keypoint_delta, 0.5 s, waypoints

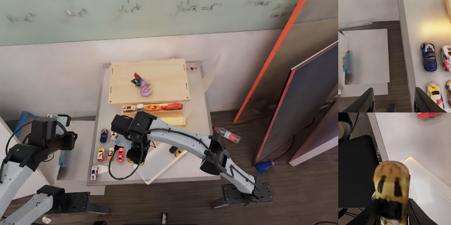R -119 807 223, -18 95 -26, 22 29 93, 28. L -402 793 315, 3 81 58, 100 0 -5, 40. Camera 956, 1 88 47, 100 -1 0

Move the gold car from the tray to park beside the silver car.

R439537469423483551461489493 L499500500505499500496499500
